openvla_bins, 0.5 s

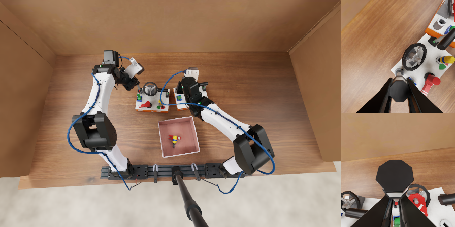R 70 -175 804, -13 -67 73, 98 3 20, 11. L -181 -169 825, 37 -6 93, 67 71 -22, 23. Camera 899, 0 -31 -95

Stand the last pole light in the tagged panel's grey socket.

114 132 143 136 139 106 0 128 128 128 128 128 128 0
